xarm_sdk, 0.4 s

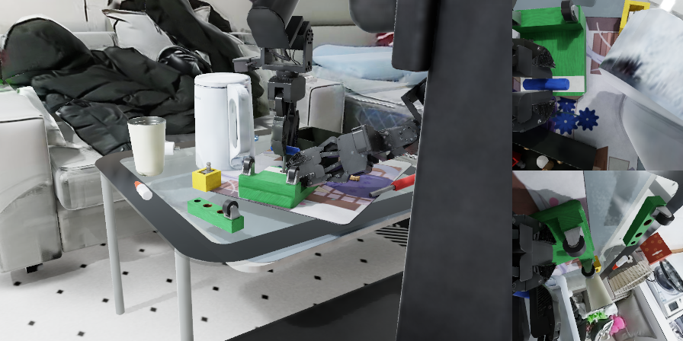R 238 1 48, 70 60 -39, 54 -9 84, 0. L 312 -30 78, 1 0 -100, 50 -87 0, 17. Camera -527 573 387, 80 -50 -33, -53 -85 0
right.set_servo_cartesian([237.7, 1.0, 48.1, 115.0, -22.7, 120.2])
right.set_gripper_position(0)
left.set_servo_cartesian([312.4, -30.1, 78.0, -180.0, -0.4, 29.8])
left.set_gripper_position(174)

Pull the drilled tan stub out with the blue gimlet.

right.set_servo_cartesian([235.7, -2.2, 42.2, 115.9, -22.4, 119.7])
left.set_servo_cartesian([312.2, -31.0, 113.9, -179.8, -0.2, 30.0])
left.set_gripper_position(0)
